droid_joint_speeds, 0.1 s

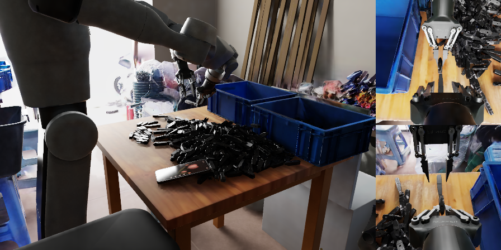R joints 3 87 -54 42 30 -21 -55, 596 150 72, 0 61 -79, 100 -1 -1, 13. L joints -33 -54 109 -60 -62 1 57, 588 212 105, 1 -42 -91, -100 -4 1, 42. Camera -120 -971 448, 48 81 -34, 86 -51 -1

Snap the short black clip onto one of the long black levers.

[0.12, -0.51, 0.25, 0.92, 0.18, -0.84, 0.34, 1.00, -0.25, 0.27, -0.39, -0.12, 0.42, 0.30, 0.41, 0.51]
